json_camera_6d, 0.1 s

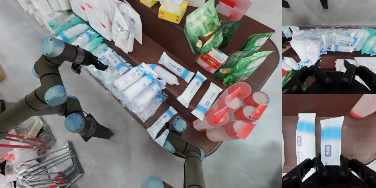R 240 296 1078, 4 37 93, 71 65 -29, 67. L -228 -183 795, 37 -2 93, -72 -63 28, 88. Camera 1188, -5 -36 -93
{"right": {"position": [0.240, 0.296, 1.078], "rotation": [0.707, -0.669, 0.230, 0.706, 0.647, -0.288], "gripper": 0.067}, "left": {"position": [-0.228, -0.183, 0.795], "rotation": [-0.582, 0.773, 0.252, -0.722, -0.634, 0.278], "gripper": 0.088}}

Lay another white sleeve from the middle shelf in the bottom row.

{"right": {"position": [0.240, 0.294, 1.082], "rotation": [0.707, -0.668, 0.231, 0.706, 0.647, -0.288], "gripper": 0.027}, "left": {"position": [-0.228, -0.183, 0.795], "rotation": [-0.582, 0.773, 0.252, -0.722, -0.634, 0.278], "gripper": 0.088}}
